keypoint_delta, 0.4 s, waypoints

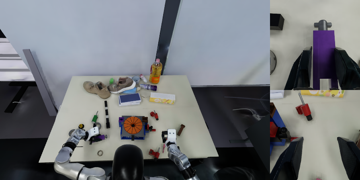R 235 859 384, -3 45 89, 100 0 3, 47. L -207 941 377, 68 71 20, 29 -1 -96, 28. Camera 987, 2 75 66, 100 -3 0

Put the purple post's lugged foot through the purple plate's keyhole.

R500500500496500500505500500 L499493501493499529510498475
